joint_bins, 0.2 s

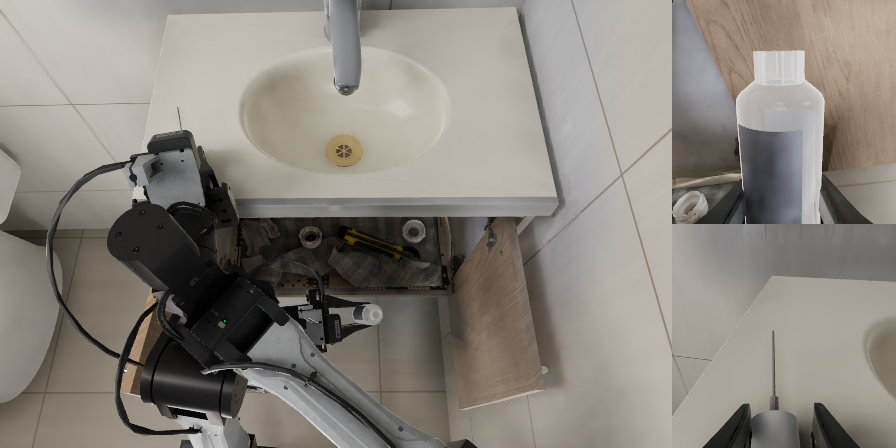R joints 55 91 87 -10 38 8, 356 191 492, 95 27 -18, 28 -96 1, 30. L joints -5 110 15 79 72 31, 254 -42 196, 22 -97 -8, -94 -19 -28, 31. Camera 66 -14 981, 41 3 -91, 8 -100 0

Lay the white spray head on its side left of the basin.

128 128 128 128 128 128 76 128 128 128 128 128 128 53
